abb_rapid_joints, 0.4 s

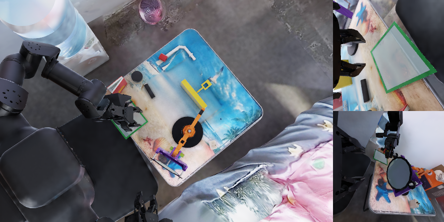R joints -36 -85 136 -115 -75 -46 14, 127 -247 149, 50 71 -49, 37 -69 -62, 59. L joints -25 44 -77 -113 -109 -35 -37, 301 36 60, 39 -38 -84, 62 78 -8, 54. Camera 313 -153 1497, 7 9 -99, 78 -62 0
T_ROB_R: MoveAbsJ [-35.8,-85.2,135.6,-114.5,-74.8,-46.1,14.1], vmax, fine, tool0;
T_ROB_R: g_MoveTo 58.8;
T_ROB_L: MoveAbsJ [-25.1,44.2,-76.5,-113.0,-108.9,-34.7,-37.2], vmax, fine, tool0;
T_ROB_L: g_MoveTo 53.9;

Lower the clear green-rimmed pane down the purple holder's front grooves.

T_ROB_R: g_MoveTo 59.9;
T_ROB_L: MoveAbsJ [-21.8,50.9,-75.8,-118.2,-109.0,-28.8,-33.4], vmax, fine, tool0;
T_ROB_L: g_MoveTo 46.6;
